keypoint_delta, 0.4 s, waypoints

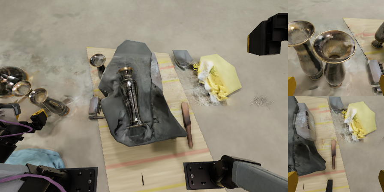R 289 245 227, -1 88 47, 100 -1 4, 93. L -465 613 187, 1 43 90, 100 -2 0, 93. Camera 887, 2 92 39, 100 -2 0

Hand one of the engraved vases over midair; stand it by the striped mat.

L484565548507503490525501507
